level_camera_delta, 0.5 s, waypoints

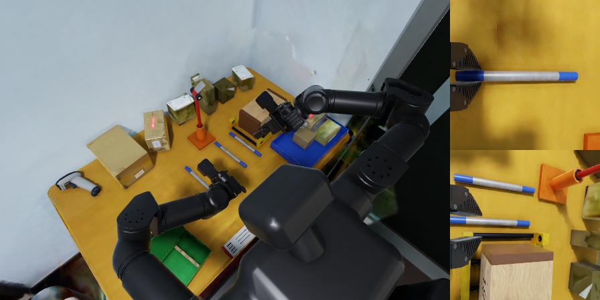R 149 859 679, -34 88 34, 66 -3 75, 30. L -50 983 456, -25 94 24, 70 0 72, 16. Camera 1002, 0 83 56, 100 0 0

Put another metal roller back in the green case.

R434580420486504490499 L499493500500500500484
